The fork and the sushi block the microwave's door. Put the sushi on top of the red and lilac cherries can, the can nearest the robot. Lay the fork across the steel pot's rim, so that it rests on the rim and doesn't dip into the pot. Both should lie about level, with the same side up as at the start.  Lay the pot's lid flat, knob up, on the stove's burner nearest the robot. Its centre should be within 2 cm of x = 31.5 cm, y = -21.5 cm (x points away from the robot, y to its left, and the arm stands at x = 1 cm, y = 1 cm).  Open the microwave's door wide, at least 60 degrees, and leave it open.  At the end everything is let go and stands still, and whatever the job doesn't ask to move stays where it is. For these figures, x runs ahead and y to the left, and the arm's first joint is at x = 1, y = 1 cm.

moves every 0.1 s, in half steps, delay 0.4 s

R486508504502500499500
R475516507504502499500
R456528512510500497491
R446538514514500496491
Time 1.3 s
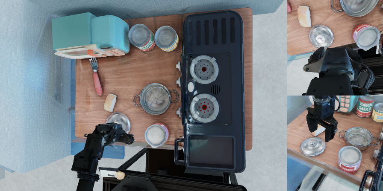C574 R435664221495599491403497523051

R452544507507500496494
R461544502505498495500
R480540501
R491538498
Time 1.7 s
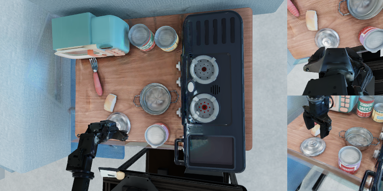C574 R427667224496600499403496526043

R501524498
R505510497
R504502499
R504502499
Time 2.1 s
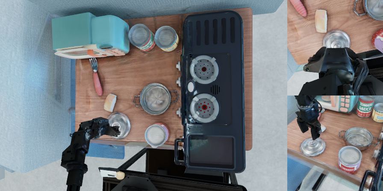C574 R421674225498600502403497524042

R504504499
R506502498
R504502501
R504502499
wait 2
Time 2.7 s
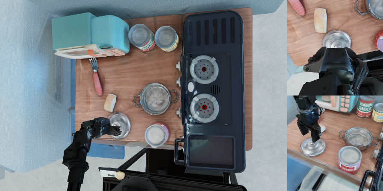C574 R421675225498600501403498524042

hold
hold
R500512500
R499526502
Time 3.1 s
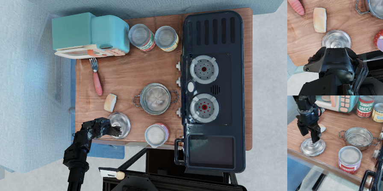C574 R421676225498600501403498524042

R499534498
R499534498
R501518498498500501491
R499506498498500501491
R499500498498500501461
R499500498498500501466
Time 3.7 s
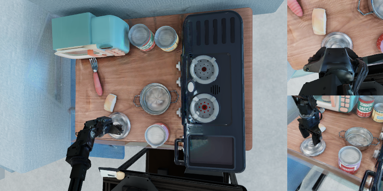C574 R421681225498600502403497524042

R500500500498500501480
R498500501500500500484
R498502499500500500484
R498500501501500502484
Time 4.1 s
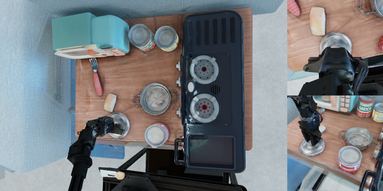C574 R421682225498600502403498524016

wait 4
R500482500
R500464500
R507436502
R510418508
R528418519506500500490
R547430522506502500490
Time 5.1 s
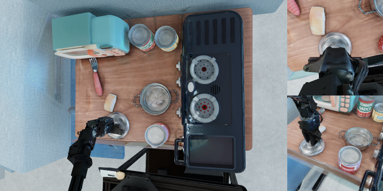C574 R421681223499600498403499524016

R571452526504504501490
R584466529506504500490
R610482533504504501490
R630490536
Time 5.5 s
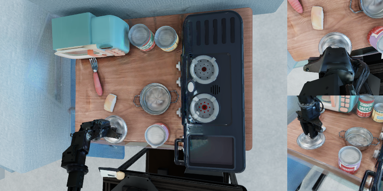C574 R426668224499600496403500523016

R643494538502508499490
R644500536500508500490
R644498536501508502490
R644498536501508502490
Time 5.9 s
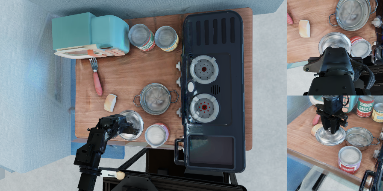C574 R446662230500600501402500520016

R637506534502506501490
R629512532502506501490
R591522521
R560530515
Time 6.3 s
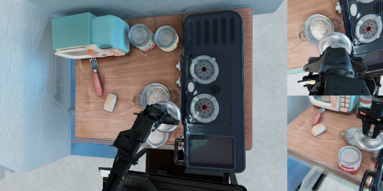C574 R473662238500600499402500522016

R527528509
R510522508
R503508505
R501504504
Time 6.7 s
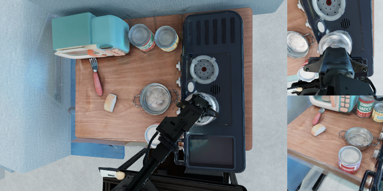C574 R492667241500600498403500524016

hold
R501502504
hold
R501500504
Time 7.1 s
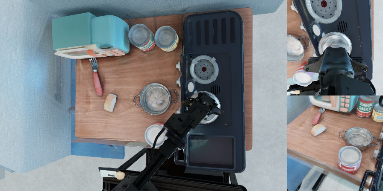C574 R493668242500600498403500524016

hold
hold
R500502500500500500520
R500502500500500500520
R500500500500500500517
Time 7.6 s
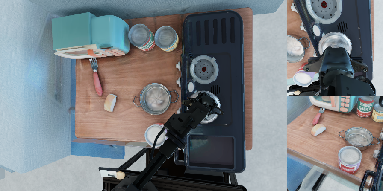C574 R493669242499600499403500524016

hold
hold
hold
hold
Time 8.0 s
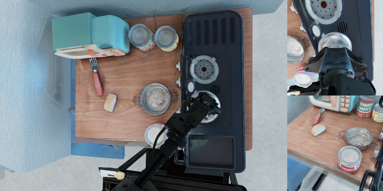C574 R493669243499600499403499524035

R500480500
R500464500
R486452502
R476450502
R445458504501500498506
R421474505501502498506
R383494504502498499507
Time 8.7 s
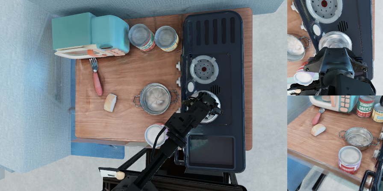C574 R492667242498600497403498524035

R364514501500498500505
R355518501500498500507
R352518503500498500505
R352520503
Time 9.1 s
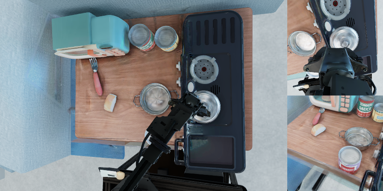C574 R480661242499600499404499527042

R353520500499496498500
R352524498498498499500
R355524500
R373528499499494498500
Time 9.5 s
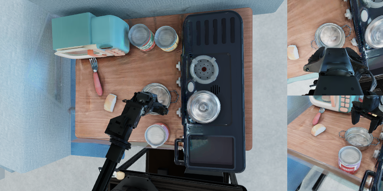C574 R452665244498600500405498530049

R389532497499494498500
R435538497
R468538498497494497500
R494522500
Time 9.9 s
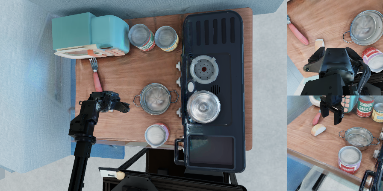C574 R424668244497600502405496532049

R500510500
R502504499
hold
R504502501
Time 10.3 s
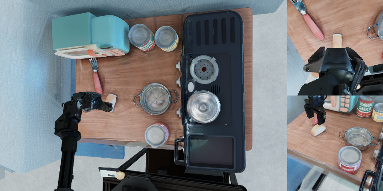C574 R415674244497600500405497530049

R504502501
hold
hold
hold
hold
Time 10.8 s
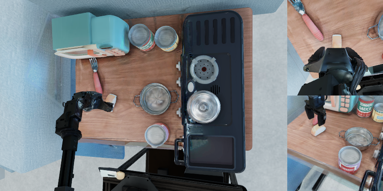C574 R415674244497600500405497530049

R500518500
R499534498
R501540496
R501540496
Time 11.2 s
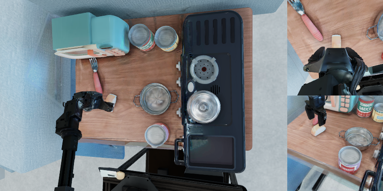C574 R415674244498600500405498530049

R501524496500502500493
R501508496498502501493
R501500496498500501460
R501500498500500500460
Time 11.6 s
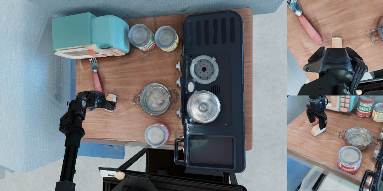C574 R415680245498600502405497530049

R499498498500500500471
R499498496500500500476
R501500498500500500476
R501502498498500501476
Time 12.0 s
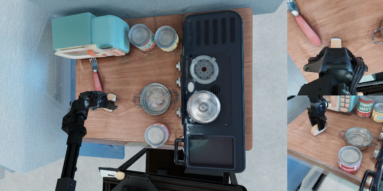C574 R415681245498600501405497531025

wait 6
R498482499
R500464500
R504444499
R507428502
R516428498
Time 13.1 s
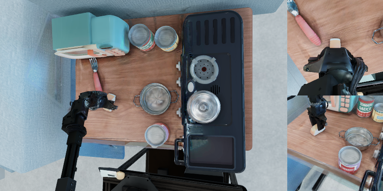C574 R415681244498600501405498531024

R526434495506500500490
R546448486506502500490
R558458478
R578470467
